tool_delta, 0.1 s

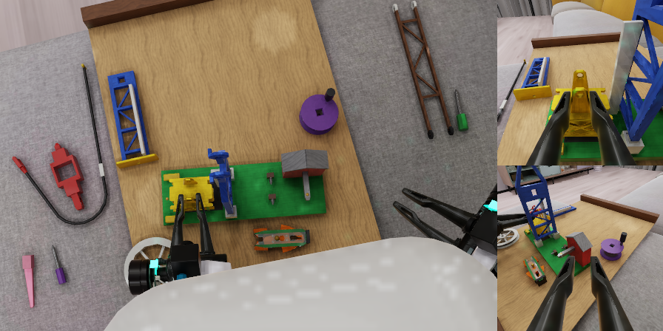R 188 628 83, -78 25 57, 59 0 81, 14. L -77 698 91, -8 17 98, 100 1 8, 16. Camera 781, 0 98 20, 100 0 0

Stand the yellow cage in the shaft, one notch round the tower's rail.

R500500500500500500499 L499502500500500500484
